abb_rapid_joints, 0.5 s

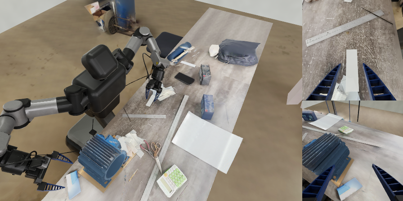R joints 74 -71 -88 -86 32 -81 25, 238 -522 241, 71 38 -59, 48 -88 1, 102. L joints 49 97 41 -133 -53 -50 -19, 233 209 25, 7 -64 -77, -99 -11 -1, 58. Camera 704 -545 1104, -33 53 -78, 85 53 0
T_ROB_R: MoveAbsJ [74.0,-70.6,-87.5,-86.1,32.4,-81.3,25.2], vmax, fine, tool0;
T_ROB_R: g_MoveTo 102.2;
T_ROB_L: MoveAbsJ [49.2,96.7,41.3,-133.4,-52.9,-50.4,-19.3], vmax, fine, tool0;
T_ROB_L: g_MoveTo 57.6;

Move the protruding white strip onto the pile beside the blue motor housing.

T_ROB_L: MoveAbsJ [49.6,97.6,39.5,-133.3,-53.1,-48.5,-18.1], vmax, fine, tool0;
T_ROB_L: g_MoveTo 56.4;
